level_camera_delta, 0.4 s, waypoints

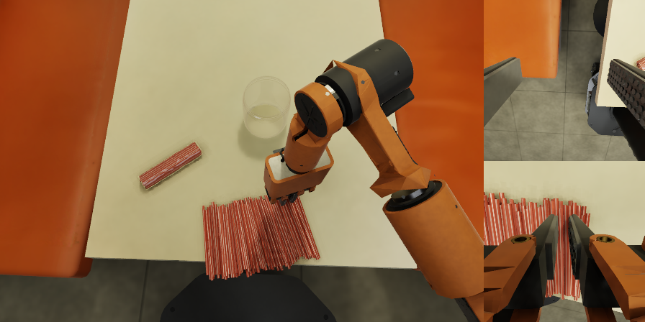R 61 603 150, 0 100 0, 95 0 30, 10. L -407 414 247, -3 100 0, 100 3 -3, 73. Camera 639, -3 94 34, 100 3 0

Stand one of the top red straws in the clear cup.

R501503499500499500501
